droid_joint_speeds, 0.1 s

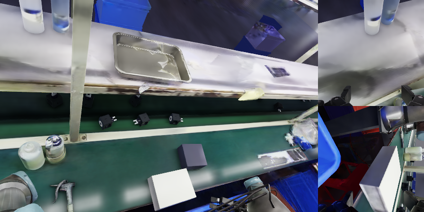R joints -152 -117 -102 -103 126 -65, 203 -632 90, 21 84 -50, 12 48 87, 87. L joints -45 -62 -84 -105 69 -137, 376 360 564, 47 -3 -88, -2 -100 3, 88. Camera -3 -12 949, 62 -26 -74, 6 -92 38

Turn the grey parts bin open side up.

[0.00, -0.60, 0.20, -0.44, 0.23, -0.51, 0.00, 0.00, 0.00, 0.00, 0.00, 0.00, 0.00, 0.00]
